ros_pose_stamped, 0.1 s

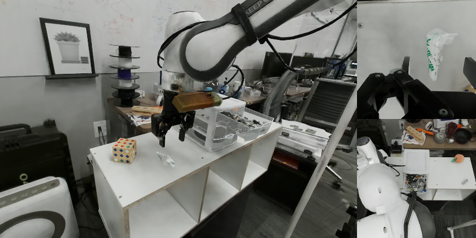R 639 246 85, 1 1 -100, 3 100 1, 70. Camera 271 538 365, 70 -59 -39, -62 -78 8
pose: {position: {x: 0.6392, y: 0.2460, z: 0.0853}, orientation: {x: 0.017, y: 1.000, z: 0.004, w: 0.006}}
gripper: {position: 0.0702}

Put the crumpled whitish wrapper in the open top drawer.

pose: {position: {x: 0.6468, y: 0.2495, z: 0.0692}, orientation: {x: 0.017, y: 1.000, z: -0.003, w: 0.002}}
gripper: {position: 0.0696}
